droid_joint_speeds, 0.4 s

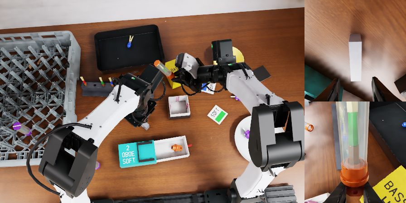R joints 4 107 69 -22 -51 -55, 408 -92 127, 26 79 -55, 95 -30 3, 19. L joints -35 109 82 -62 -1 -81, 289 41 83, 1 0 -100, 71 -70 1, 34. Camera 21 11 915, 36 -2 -93, -8 -100 -1

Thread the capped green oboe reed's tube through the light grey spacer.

[0.00, 0.00, 0.00, 0.00, 0.00, 0.00, 0.84, 0.03, 0.03, -0.10, 0.08, 0.01, 0.05, 0.64]
